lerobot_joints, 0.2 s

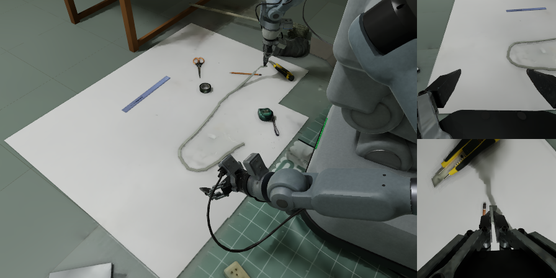R joints 1 32 -85 66 -106 36 13, 397 -474 82, 2 0 -100, -46 89 -1, 6. L joints 117 -61 -49 -113 -24 10 17, 299 342 228, 77 -20 -60, -25 -97 0, 101. Camera 56 864 1064, 29 -59 -75, -90 -44 0
{"right_j1.pos": 0.7, "right_j2.pos": 32.5, "right_j3.pos": -85.3, "right_j4.pos": 66.2, "right_j5.pos": -106.4, "right_j6.pos": 36.3, "right_j7.pos": 13.3, "right_grip.pos": 6, "left_j1.pos": 117.2, "left_j2.pos": -61.0, "left_j3.pos": -49.3, "left_j4.pos": -113.4, "left_j5.pos": -23.9, "left_j6.pos": 9.7, "left_j7.pos": 17.3, "left_grip.pos": 100}

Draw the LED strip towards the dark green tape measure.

{"right_j1.pos": -0.3, "right_j2.pos": 31.9, "right_j3.pos": -85.6, "right_j4.pos": 68.5, "right_j5.pos": -99.4, "right_j6.pos": 36.2, "right_j7.pos": 8.7, "right_grip.pos": 0, "left_j1.pos": 117.2, "left_j2.pos": -61.0, "left_j3.pos": -49.3, "left_j4.pos": -113.4, "left_j5.pos": -23.9, "left_j6.pos": 9.7, "left_j7.pos": 17.3, "left_grip.pos": 100}
